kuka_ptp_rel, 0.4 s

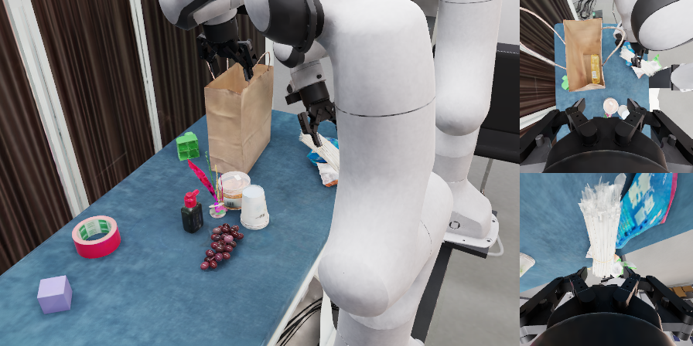R joints 7 8 -24 -141 9 112 -41, 309 -327 103, -52 26 -81, -46 -89 1, 74. L joints -8 11 -29 -104 -9 121 13, 501 -144 325, -2 -25 -97, -100 -1 3, 85. Camera -86 735 764, 42 -71 -57, -87 -49 -2

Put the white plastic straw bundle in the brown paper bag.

R: PTP_REL {A1 -0.54, A2 4.28, A3 1.06, A4 0.11, A5 2.19, A6 3.70, A7 -1.82}
R: GRIP(74.0)
L: PTP_REL {A1 0.94, A2 -4.37, A3 1.55, A4 -9.11, A5 -0.68, A6 3.30, A7 2.34}
L: GRIP(85.0)
